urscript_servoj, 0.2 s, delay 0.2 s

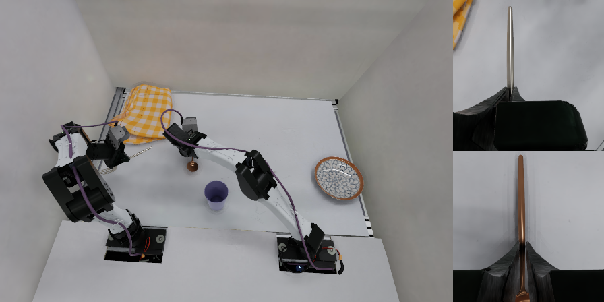R joints 57 149 133 -43 33 40, 381 155 29, 68 7 -73, 13 -99 2, 7. L joints 37 86 60 -60 48 84, 269 383 120, 49 -56 -67, -75 -66 0, 7. Camera -174 -11 914, 53 1 -85, 6 -100 2
servoj([0.9923, 2.6049, 2.3164, -0.7448, 0.5732, 0.7014]) # right
rq_move(236) # right
servoj([0.6541, 1.4970, 1.0507, -1.0512, 0.8400, 1.4727]) # left
rq_move(235) # left

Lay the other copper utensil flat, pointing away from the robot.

servoj([1.0031, 2.6292, 2.2962, -0.6832, 0.6651, 0.7495]) # right
rq_move(255) # right
servoj([0.6541, 1.4970, 1.0496, -1.0512, 0.8400, 1.4727]) # left
rq_move(255) # left
